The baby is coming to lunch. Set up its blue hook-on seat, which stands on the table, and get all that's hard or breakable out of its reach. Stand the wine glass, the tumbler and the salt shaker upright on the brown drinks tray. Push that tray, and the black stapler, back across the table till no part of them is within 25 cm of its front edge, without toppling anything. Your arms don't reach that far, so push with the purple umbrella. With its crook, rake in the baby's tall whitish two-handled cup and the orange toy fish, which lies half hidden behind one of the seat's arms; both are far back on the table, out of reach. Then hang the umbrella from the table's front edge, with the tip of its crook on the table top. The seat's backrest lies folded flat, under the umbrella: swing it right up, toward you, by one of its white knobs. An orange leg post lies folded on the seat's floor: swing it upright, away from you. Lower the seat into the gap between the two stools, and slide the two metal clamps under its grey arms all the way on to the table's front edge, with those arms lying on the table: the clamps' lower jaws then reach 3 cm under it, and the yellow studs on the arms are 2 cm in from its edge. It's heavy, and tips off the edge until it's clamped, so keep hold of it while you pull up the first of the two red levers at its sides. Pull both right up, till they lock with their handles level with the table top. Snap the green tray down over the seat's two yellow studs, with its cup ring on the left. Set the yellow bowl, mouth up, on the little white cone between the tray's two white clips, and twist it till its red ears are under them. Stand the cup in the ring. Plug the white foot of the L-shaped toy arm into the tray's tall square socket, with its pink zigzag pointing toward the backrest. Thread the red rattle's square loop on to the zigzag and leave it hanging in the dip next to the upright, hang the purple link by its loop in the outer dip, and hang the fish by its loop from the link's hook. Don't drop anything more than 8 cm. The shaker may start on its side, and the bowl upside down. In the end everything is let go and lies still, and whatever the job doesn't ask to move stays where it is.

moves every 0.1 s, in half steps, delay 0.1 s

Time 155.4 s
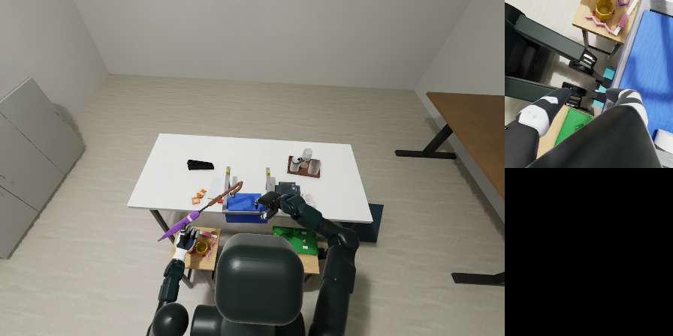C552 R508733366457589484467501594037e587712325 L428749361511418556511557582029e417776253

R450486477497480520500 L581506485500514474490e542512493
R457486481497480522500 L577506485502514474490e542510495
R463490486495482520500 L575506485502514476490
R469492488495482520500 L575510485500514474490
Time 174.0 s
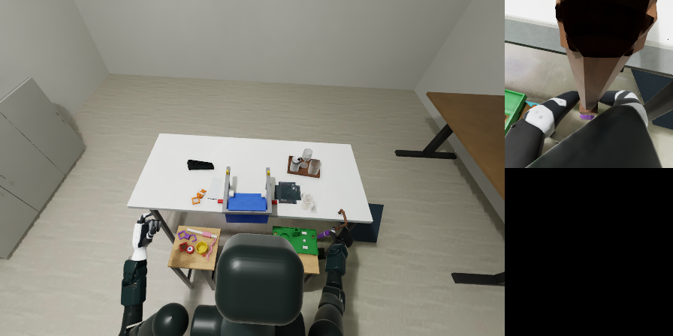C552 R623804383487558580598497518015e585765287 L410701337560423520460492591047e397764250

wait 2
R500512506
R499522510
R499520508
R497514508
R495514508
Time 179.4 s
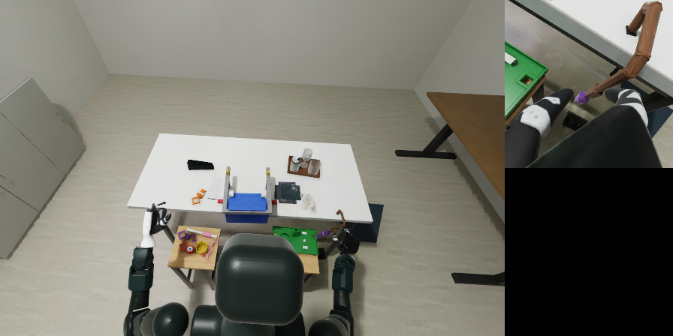C552 R619791369485561577586469541033e591769265 L420703353576444532446472580044e397765264

R488470471496474470500 L529506550506484534500
R488470473496474468500 L529510550506486534500
R488466477496474468500 L527510548506486534500
R487468481496474468500 L527512544508488534500
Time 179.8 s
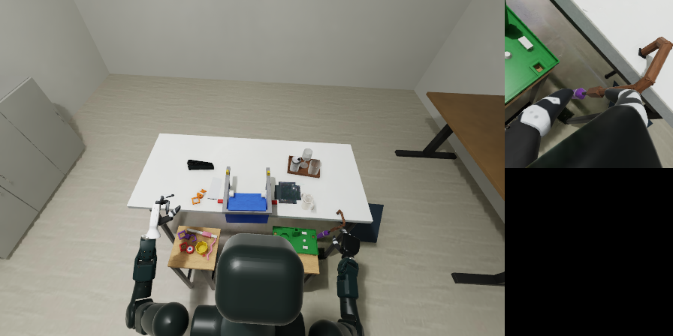C552 R614785364484566574570455556033e597767257 L425706363583462541445457571044e397764273

R487466483496474468500e535476480 L525512542508490536500
R485464485496474468500e535474484 L523514543506490536500
R479466489498474470500 L521514541508492536500
R479464491498472470500 L522516537508494536500
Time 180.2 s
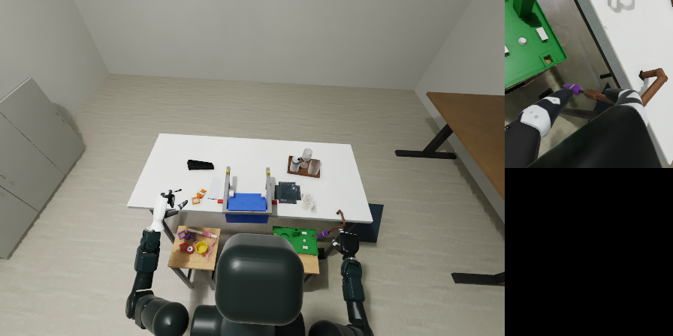C552 R609779362484571569547444568033e603762254 L430710372586482547453440564044e395761280

R480462495498472470500 L521518539508494538500
R482458499500472468500 L520516537508494538500
R478458501500472468500 L520516535508496538500
R476458504500474468500 L520516533510498537500
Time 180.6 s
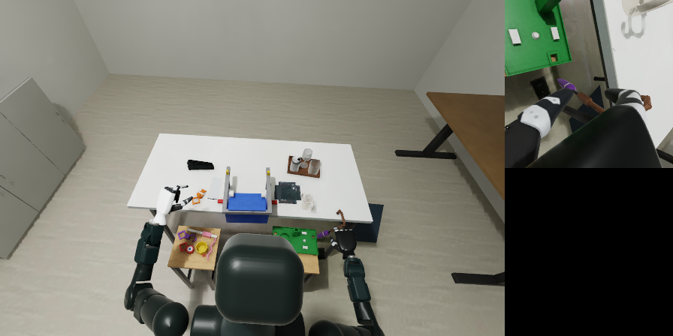C552 R603774360485575564522439576033e610756253 L434714379586503551468426558044e393757286

R472454506502474468500 L518516535510498537500
R470454508502472470500 L518518535510498537500e472454530
R469454510502472470500 L520518533510500537500e466448530
R471452514504472468500 L520522533509502540500
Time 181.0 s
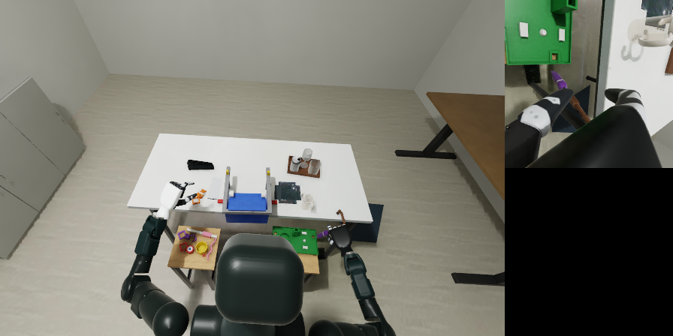C552 R596768360488578561494438578033e616750256 L437718386582521554487415552043e391752292

R467448516506472470500 L520522533511504539500
R467446518508472469500 L520520533510504537500
R463444520510472469500 L520518533510504537500e480442537
R457442523510472471500 L520518533512506537500e478436537
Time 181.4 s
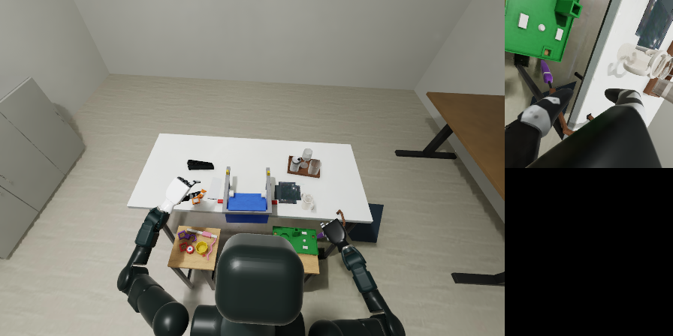C552 R589761362492579561467440573033e621743262 L441723392575538554512412545043e388744299

R454440527512472471500 L520524535511506541500
R450436531514472471500e518442559 L518522535510506537500
R446436534514474473500e516438563 L522516533512508535500
R450426539518474473500 L522516533510508533500e499444540
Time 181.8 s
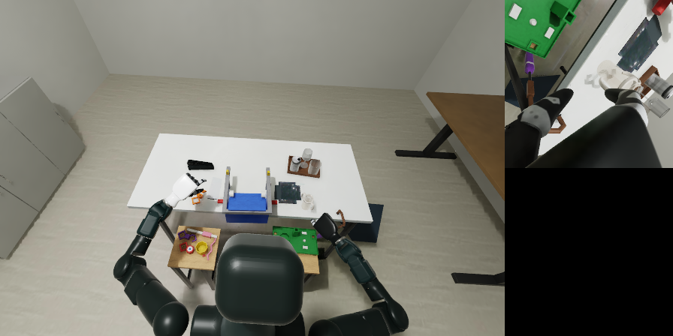C552 R578755365495579561442447562033e623736271 L444728398564553556537415537043e387735306

R470436534517484483500 L517508521505506522500e492446527
R462446533515484485500 L513510519508504526500
R448458531515478479500e496454556 L512512525510506529500
R456462527511482485500e501448548 L513510521507506522500e504458528
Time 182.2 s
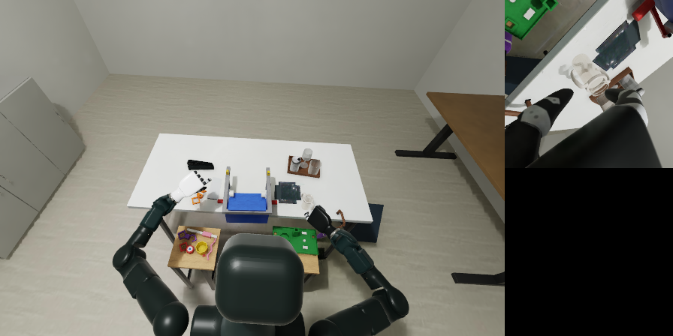C552 R570748370497574567427452550033e623729280 L448732403556561557554422530043e387727312

R460442537517486487500 L519508519505506520500e506454530
R453436541519484483500 L521516521506508528500
R446454532515482485500 L515510521508508526500
R436460532513482485500e480456559 L519506521508508524500
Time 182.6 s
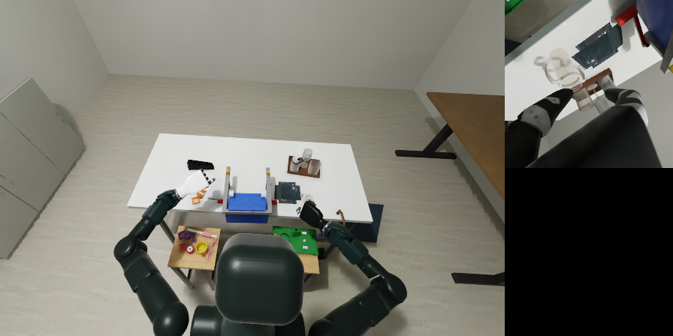C552 R562741375497569572417458537033e621723289 L451734407548566558568430524043e389720317

R432462535513482481500e476448566 L523514521506510526500e520456533
R440446538517484483500 L521510519505508522500e518452531
R436438540519484485500 L517508521506506526500
R428460535515482481500 L520508523508508528500
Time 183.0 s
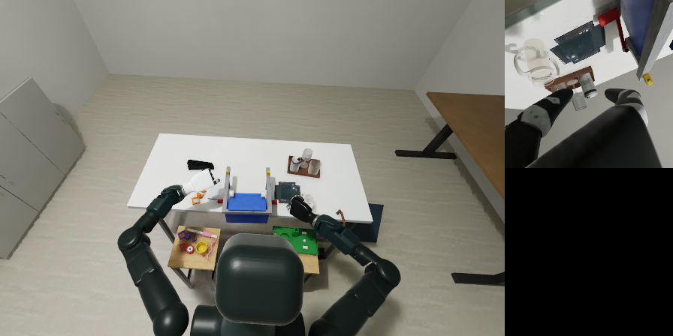C552 R551737380498565576409468525034e617716300 L454738410540572557580442518043e393714323

R428472529511482483500e462454559 L521508521506510524500
R426474529511482483500e460446557 L523508519505510522500e530458530
R426456537517484483500 L521510521506508526500e532452530
R424452535519484485500 L517508521506506528500
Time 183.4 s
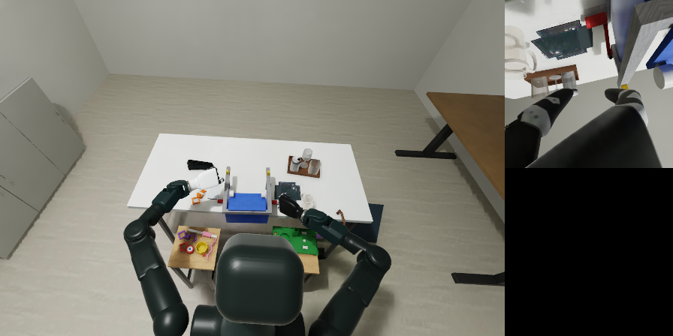C552 R540738385499562578403481515034e609711310 L458740414531575558589455511043e399708328

R416470528513484483500 L521504521508508526500
R419486521511484483500e441452552 L521506519508508524500
R425488519509486485500e445446546 L521508517505506520500e535464522
R441468520511490489500 L517506511503506514500e531464518
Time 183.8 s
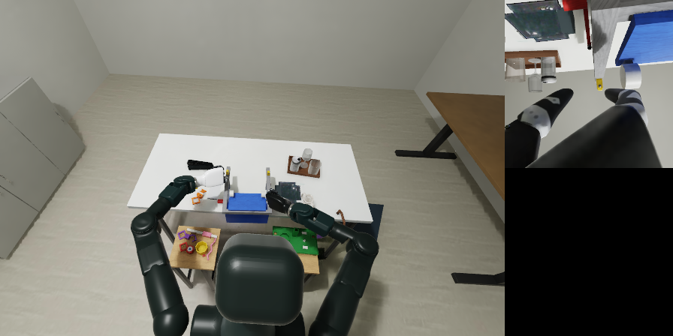C552 R528737389500557582400494505034e600705319 L462742418521576561595470504043e405703333

R447462519512490495500 L511504515505506520500
R457482513508492493500 L511504517505504520500
R464492508506494494500e469462518 L515504513503504516500
R470498504504494494500e473456516 L515504511503504514500
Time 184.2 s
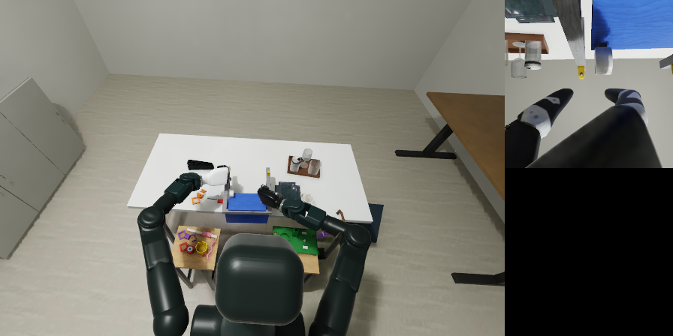C552 R520734392499553585400499500034e593700324 L464743421514577563598481500043e411698336

R475480510506496498500 L509506509503504512500e527476510
R479470511506498502500 L506504506501502508500e521476509
R486486503 L503504508503502512500
R492492501e494474502 L507502510505502512500
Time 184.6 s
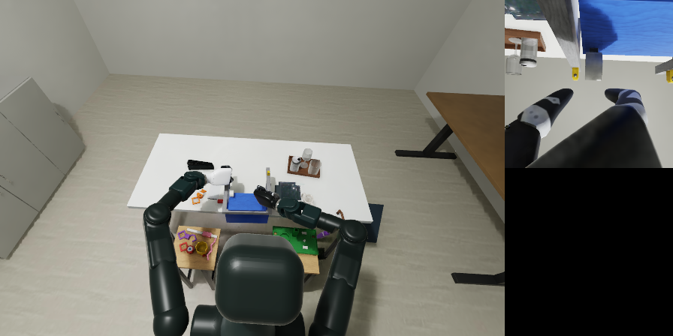C552 R517734393500551586400503498034e589695326 L466744422510577563599488498043e415695338

R496496500e494472502 L511504509503504512500
R496484504 L509504507503502510500
R494480502 L502500506
Le508488501
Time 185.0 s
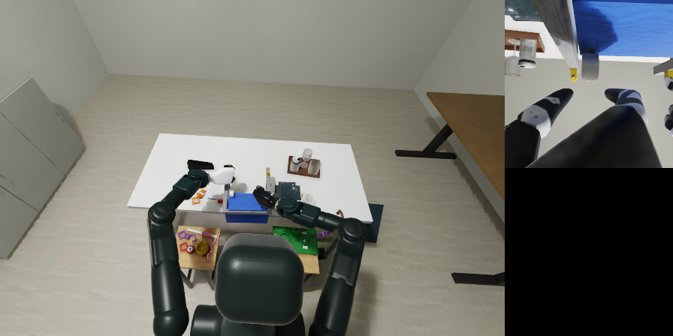C552 R516733393499552586400502498034e589693326 L468744424507576565600494496043e419694339

R502504500 L496502500e506490502
L496500500
hold
hold
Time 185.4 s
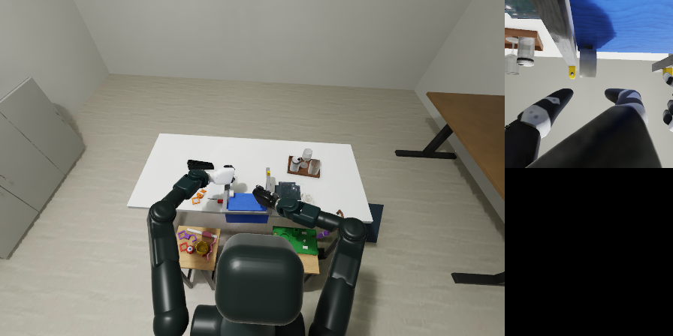C552 R515733393499551586400502498034e588692326 L468745424506576565600496496043e419693339

hold
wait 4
R500516502 L500518500
R502528506 L500530500498500498500
R502526504 L502528498
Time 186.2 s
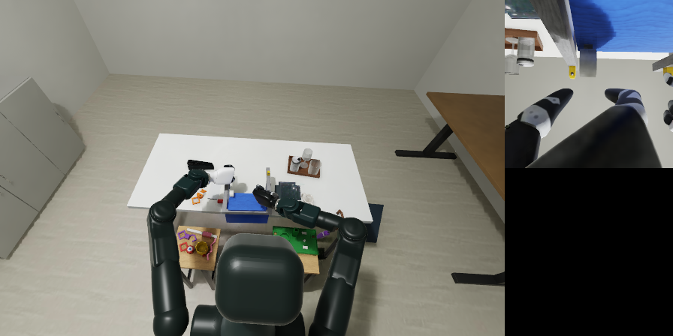C552 R516733394499551586400501498034e588692326 L468745424506576565600495496043e420693340

R502530502 L500532496
R498526504 L500528498
R498524504e492506503 L500528500
R498518502e494500502 L498524498
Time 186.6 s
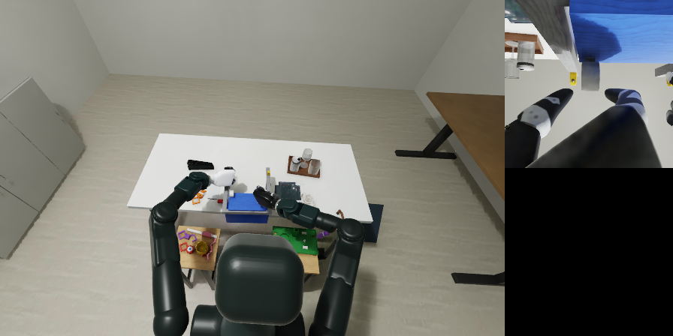C552 R516738395499551586400501498034e588695327 L468749424507576565600494496043e420696340

R498512502 L500520498e508500503
R498512502 L498520498e510500503
R498516502 L498522498
R498516502 L502516500
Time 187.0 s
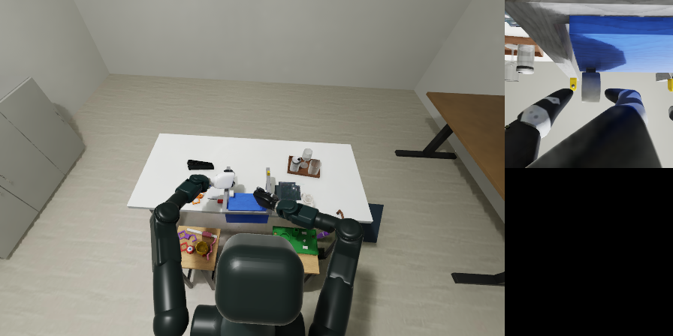C552 R516740396499551586400501498034e587695327 L468754424506577564600495497043e421697340

R500514500 L502510500
R498508500500498500469 L502506500500500500461
R498504500500498500469 L500506500500500500461
R500502500500500498493 L500506498500500500487
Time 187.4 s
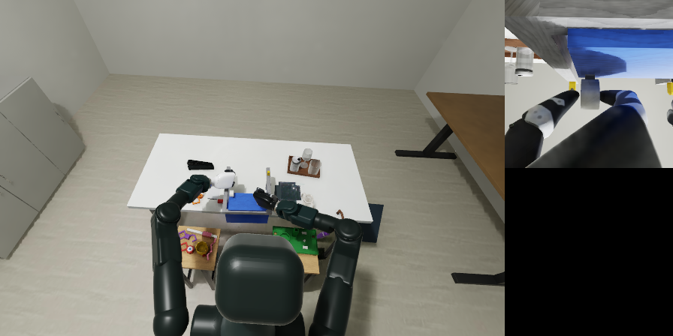C552 R516742396498551586400501498018e587696327 L468754424506576565600495496019e422698340

R502502500500500498495 L500506500500500500487
R500502500500500498495 L500504500500500500486
R500502500500500498495 L500504498
L500504498
L498504500
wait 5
R501480492510500499490 L500506500
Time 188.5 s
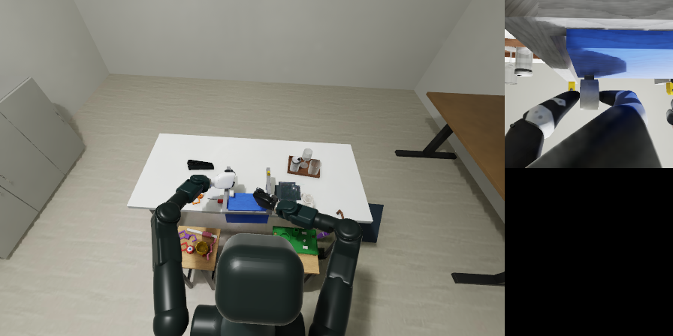C552 R516742396498551586400501498017e587696327 L468754424506576565600495496020e422698340

R503458484520502501490 L500508500
R506448472524502502490 L500510500
R506446464524500502490 L500512500
R505456456524498502490 L500512500
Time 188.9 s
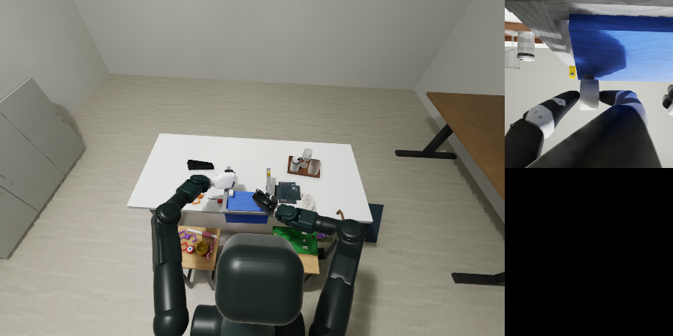C552 R516736392500540592400503499017e589696326 L468754424507576565600494496020e422698340

R507468449522498503490 L500512498
R506478443522500503490 L500510498
R506484441522500503490 L500510496
R505496450516500503490 L500510496
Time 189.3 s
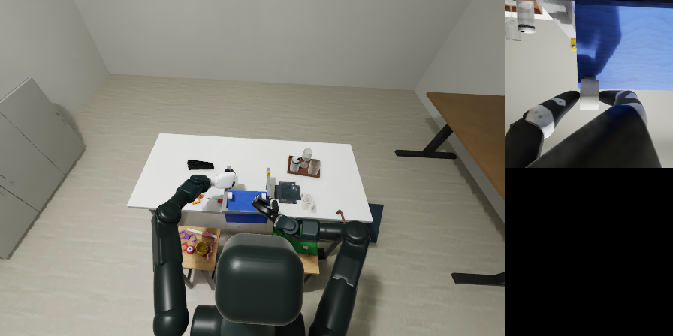C552 R515729383500522598400504499017e593695324 L468754425507575565600494496020e422698340

R505502460512500503490 L498510498
R504508464510500503490 L498510498
R502512466508500503490 L500510496
R503512478 L500510498
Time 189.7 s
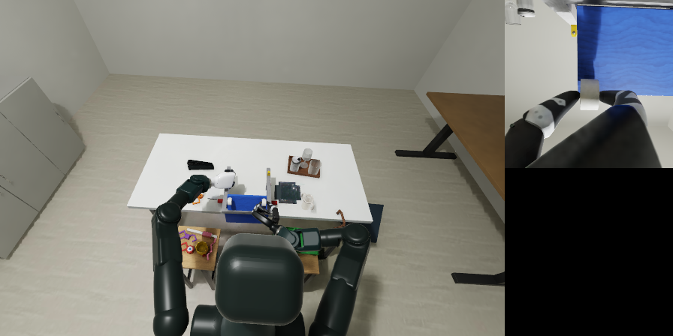C552 R515728375499509600400503499017e594699323 L468754425507575565600494496020e422698340

R503512480502500502490 L498510498e508496503
R503512480504500502490 L500510496e508496503
R505516480502500502490e508530493 L498510496
R505514488e508524493 L498508496
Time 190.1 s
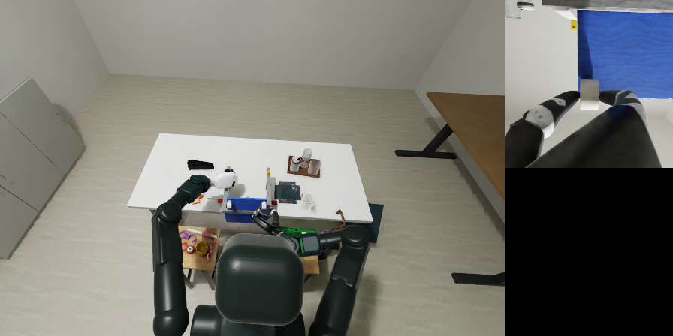C552 R515728371499504600400503499017e594702323 L468754425507575566600493497020e423698341

R507516488500502502490 L500508496
R507514486502502502490 L500508496
R507516486502502502490 L498508498
R505516486502500502490 L498506498
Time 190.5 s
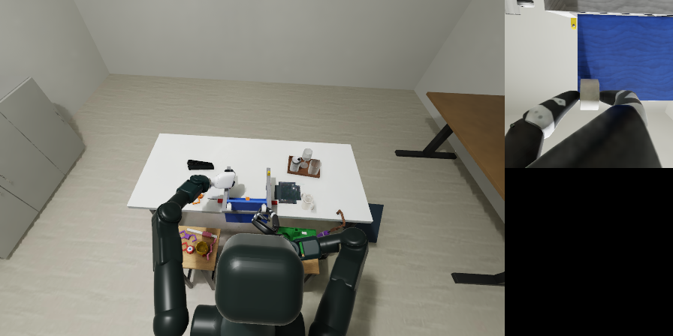C552 R515729369499500600400503499017e594706322 L468754425507575566600493496020e423698341

R505514492 L500508496
R506512496 L500508496
R504508496 L500506498
R506510498 L498506498
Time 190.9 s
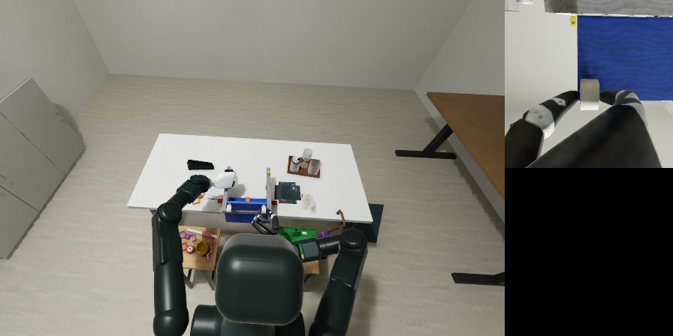C552 R515730368498498600400503498017e594708322 L468754425507575566600493496020e423698341

R506508498 L498506498
R504508498 L498506498
R504508498 L500506498
R504508498 L500508496
R504506500 L500508496
R504504500 L498508498
R504504502 L496506498
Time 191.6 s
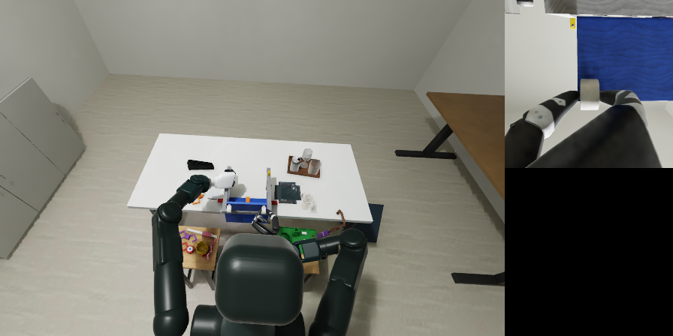C552 R515731367498499600400502498017e594708322 L469754425508575566600493496020e423697341

R502504502 L496508498
L496508498
R502502500500502498528 L498502500
R502502500500502500528 L502498500500500500490
R500494474500500500516
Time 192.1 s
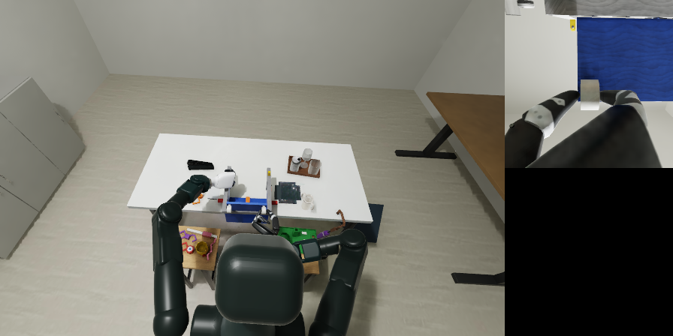C552 R516732367499501600400503499025e595708322 L469754425508575566600493496020e423697341

R495470448504498502505
R507450455496498502500
R523432478488498503500
R526426498496500502500
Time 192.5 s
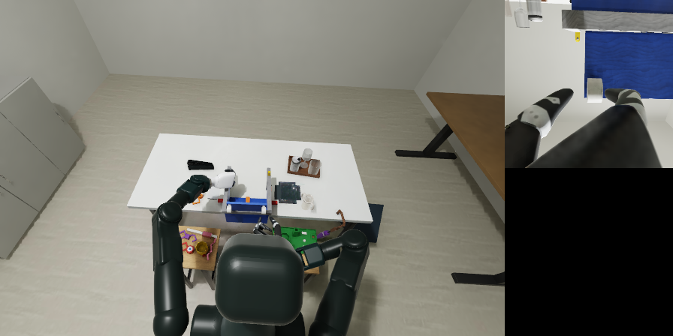C552 R518732359499510600400503499033e597706321 L469754425508575566600494496020e423697341

R530426528496500502500
R531436548486500503500
R540428562488504503500
R539432574488504503500
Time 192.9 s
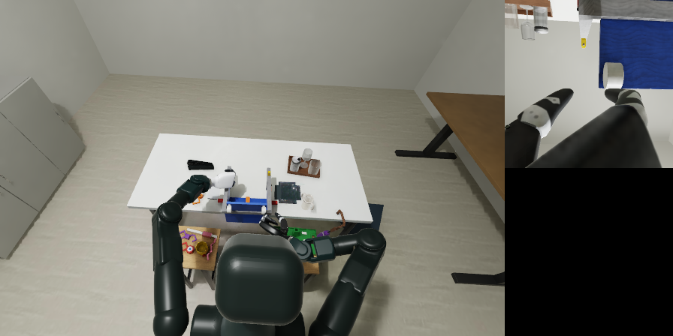C552 R523725362498524597400503497033e603693317 L469754425508575566600494496020e423697341

R531448578486502501500
R527456576488504501500
R519472573486502501500
R511494571482500499500
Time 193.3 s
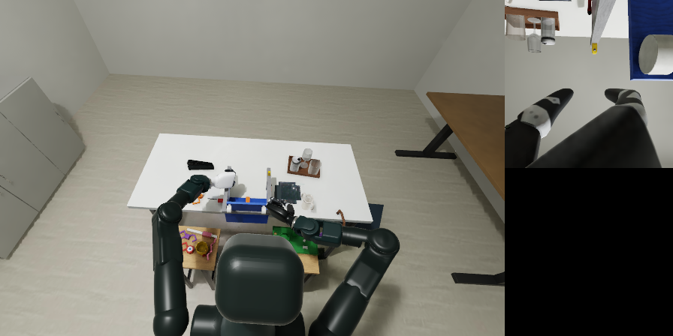C552 R530721375499540592400501499033e606684314 L469754425507575566600494496020e423697341

R506500566482500499500
R498512562480500499500
R492524561478498499500
R489524553482498499500
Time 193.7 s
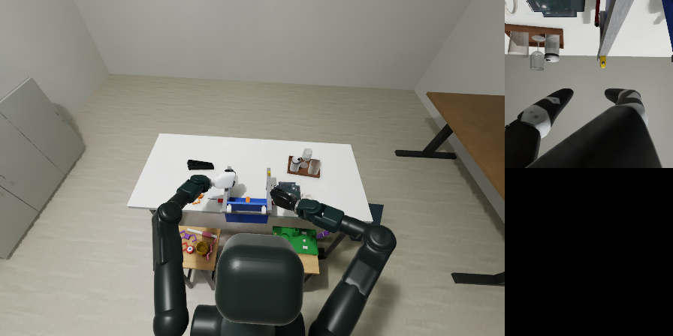C552 R534725388500555584400500500033e602682316 L469754425507575566600494496020e423697341

R479536543480498499500
R468548538476498500500e434496540
R464550534478496499500e429494541
R450538529484496499500
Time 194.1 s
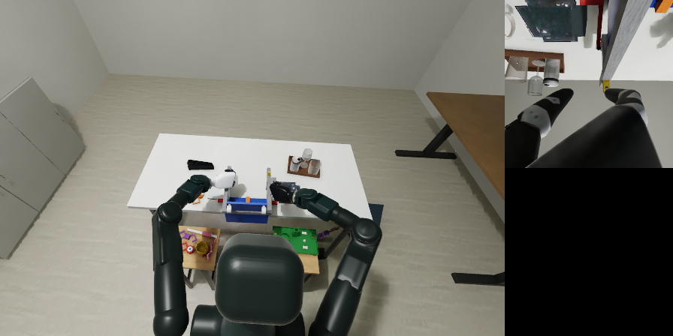C552 R534736396501569572400500502033e594684322 L469754425507575566600494496020e423697341

R443536522486496499500
R443540512486494499500
R454524505492494501500
R470526500e463494512
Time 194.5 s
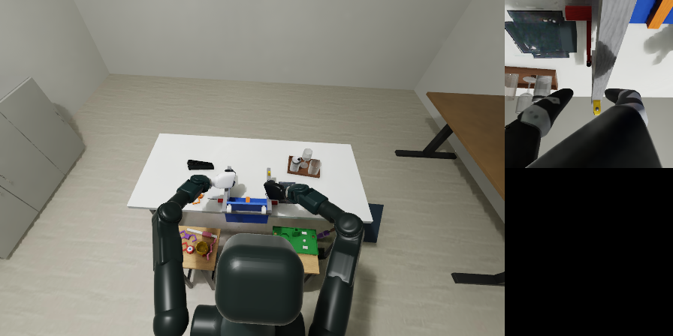C552 R528743401501576565400500501034e584686328 L469754425507575566600494496020e423697341

R478528497498496500500e471492510
R478510503
R480506503
R484510501
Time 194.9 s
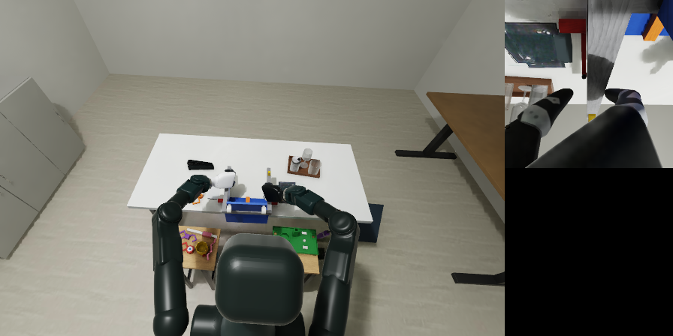C552 R526748400500578563400500501033e580686329 L469754425507575566600494496020e423697341

R488510501
R490508501e484494505
R490508501e484492505
R486504501 Le506492502
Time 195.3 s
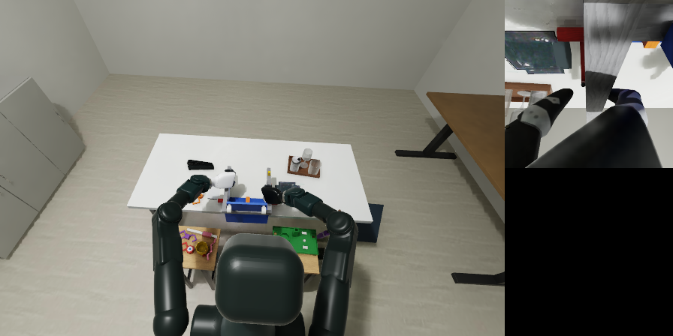C552 R526752400500578563400499501034e579688330 L469754425507575566600494496020e423697341

R486504501 Le506492502
R488498501502498500463
R488496501502498500463
R490492503502498500486
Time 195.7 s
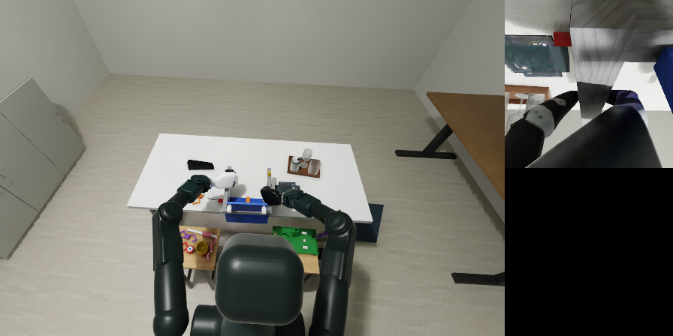C552 R525754399500578562400500500020e578688330 L469754425507575566600494496020e424697341

R494490504504498500486
R494492502502498500486
R494492502
R492492503
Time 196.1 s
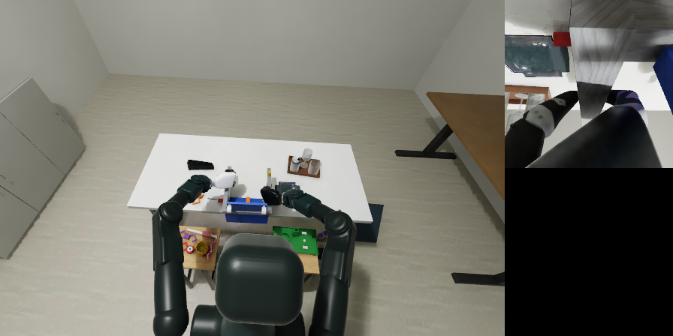C552 R525754399500578562400500500020e578688330 L469754425507575566600494496020e424696341

R492492503
R492492503
R492492503
R494492502
R496494502
R496496500
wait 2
L500500500500500500526
L500500500500500500526
L500502500500500500516
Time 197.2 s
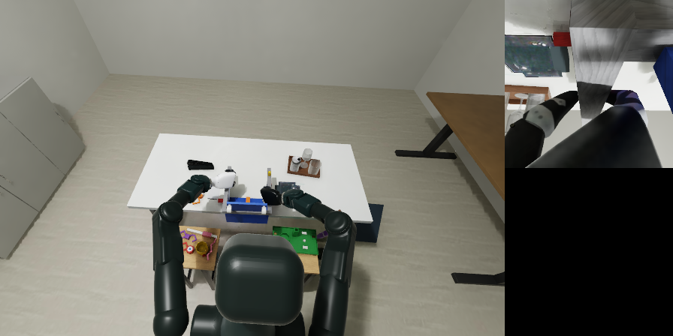C552 R525754399500578562400500500020e578688330 L469754425507575566600494496026e424696341

L502498500500500498505
L502496500
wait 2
L500472500
L496444500
